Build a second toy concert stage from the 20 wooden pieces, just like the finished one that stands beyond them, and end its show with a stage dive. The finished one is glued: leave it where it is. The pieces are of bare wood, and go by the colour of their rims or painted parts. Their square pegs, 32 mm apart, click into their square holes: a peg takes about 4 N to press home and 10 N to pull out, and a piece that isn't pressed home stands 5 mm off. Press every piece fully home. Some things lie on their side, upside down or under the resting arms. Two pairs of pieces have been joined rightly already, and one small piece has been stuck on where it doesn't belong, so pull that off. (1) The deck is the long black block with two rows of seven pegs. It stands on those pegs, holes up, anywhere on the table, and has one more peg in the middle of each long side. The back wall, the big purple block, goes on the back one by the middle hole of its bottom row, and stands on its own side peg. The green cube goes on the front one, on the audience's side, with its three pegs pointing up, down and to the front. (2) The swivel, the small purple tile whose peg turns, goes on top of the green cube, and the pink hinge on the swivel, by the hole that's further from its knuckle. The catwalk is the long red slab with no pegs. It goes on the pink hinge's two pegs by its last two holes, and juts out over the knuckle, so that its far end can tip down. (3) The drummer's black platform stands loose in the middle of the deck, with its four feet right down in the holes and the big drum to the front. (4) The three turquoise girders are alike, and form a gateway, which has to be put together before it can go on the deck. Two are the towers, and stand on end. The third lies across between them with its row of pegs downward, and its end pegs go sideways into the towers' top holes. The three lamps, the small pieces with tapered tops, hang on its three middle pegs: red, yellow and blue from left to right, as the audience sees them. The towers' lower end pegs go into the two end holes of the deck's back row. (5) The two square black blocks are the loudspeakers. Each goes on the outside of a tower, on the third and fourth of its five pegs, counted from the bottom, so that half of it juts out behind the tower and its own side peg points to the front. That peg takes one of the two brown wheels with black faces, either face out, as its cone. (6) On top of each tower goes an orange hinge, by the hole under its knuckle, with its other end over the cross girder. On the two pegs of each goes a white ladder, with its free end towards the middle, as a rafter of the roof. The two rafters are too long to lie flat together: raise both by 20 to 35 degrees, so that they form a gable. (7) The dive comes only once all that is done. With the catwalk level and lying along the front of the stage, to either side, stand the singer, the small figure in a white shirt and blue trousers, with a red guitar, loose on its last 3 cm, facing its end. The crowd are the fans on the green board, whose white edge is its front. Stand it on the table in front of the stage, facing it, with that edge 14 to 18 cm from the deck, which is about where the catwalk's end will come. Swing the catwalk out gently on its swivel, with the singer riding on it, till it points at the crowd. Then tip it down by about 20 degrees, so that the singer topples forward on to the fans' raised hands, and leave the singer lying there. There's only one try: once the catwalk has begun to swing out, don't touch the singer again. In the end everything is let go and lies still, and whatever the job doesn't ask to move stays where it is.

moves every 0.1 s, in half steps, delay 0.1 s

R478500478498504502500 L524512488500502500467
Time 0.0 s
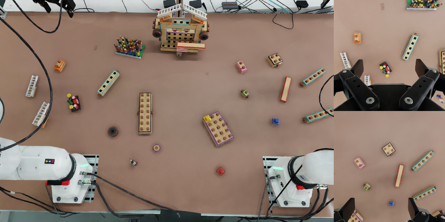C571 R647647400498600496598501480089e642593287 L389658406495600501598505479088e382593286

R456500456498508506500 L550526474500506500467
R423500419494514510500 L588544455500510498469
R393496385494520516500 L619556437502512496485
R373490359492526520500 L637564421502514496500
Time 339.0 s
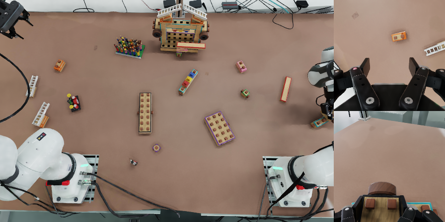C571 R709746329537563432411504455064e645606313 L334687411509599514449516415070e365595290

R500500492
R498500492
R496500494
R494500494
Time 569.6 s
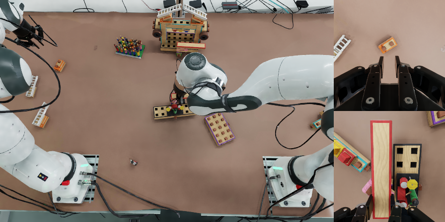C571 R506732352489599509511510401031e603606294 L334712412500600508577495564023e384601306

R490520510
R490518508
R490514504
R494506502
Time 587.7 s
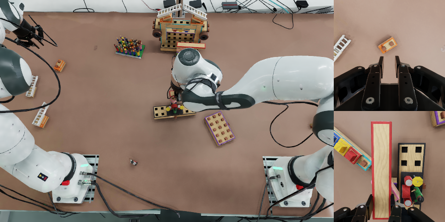C571 R505731354494599509512509401031e599607293 L334712412500600508577495564023e384601306

R500510482506502480490
R500510488508504478490
R500508494510504478490
R500510504508504484490
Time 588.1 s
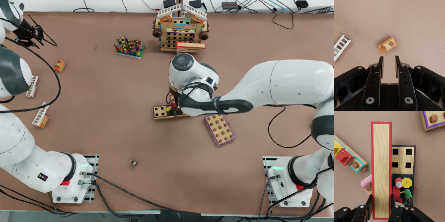C571 R505732349500600508514508401031e598608292 L334712412500600508577495564023e384601306

R498512514508504488490
R500510522508504492490e476514494
R502510524508504492490e478512494
R498506520508504494490
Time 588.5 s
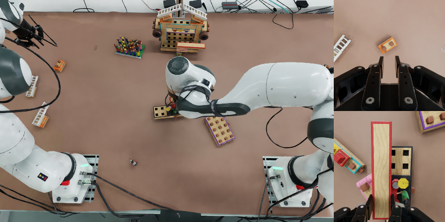C571 R506733349505599510514509401031e596609291 L334712412500600508577495564023e384601306

R494504512504502496490
R492502510
R494502510
R496502510
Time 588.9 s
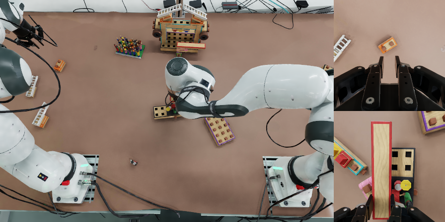C571 R505733349505599511514510401031e595609290 L334712412500600508577495564023e384601306

R498504506
R498502504
hold
hold
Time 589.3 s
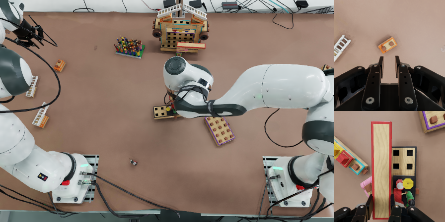C571 R505733350506599511513510401031e594610290 L334712412500600508577495564023e384601306

hold
hold
hold
hold
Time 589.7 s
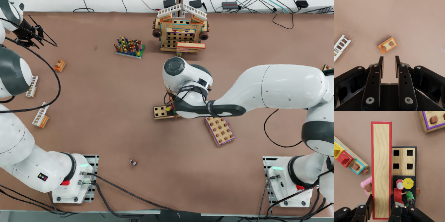C571 R505733350506599511513511401031e594610290 L334712412500600508577495564023e384601306

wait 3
R502502502
R504504502
R506504504
R508504506
R510504508
R510504510
R512504510
R514504510e498498492
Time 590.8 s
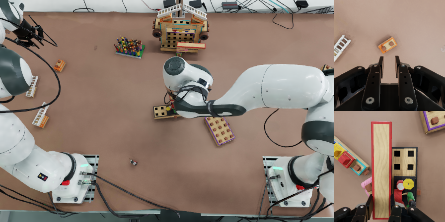C571 R505733350507599512513511401031e594610290 L334712412500600508577495564023e384601306

R514506510e498498492
R514506508
R510506500
R510506498
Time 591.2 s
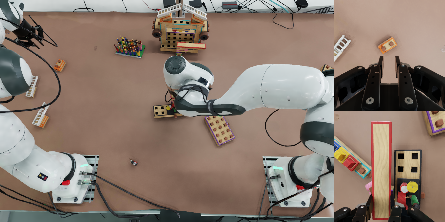C571 R506733353508599514512513402031e593610290 L334712412500600508577495564023e384601306

R510506496
R508506494
R508506492496498502490
R506506490496496502490
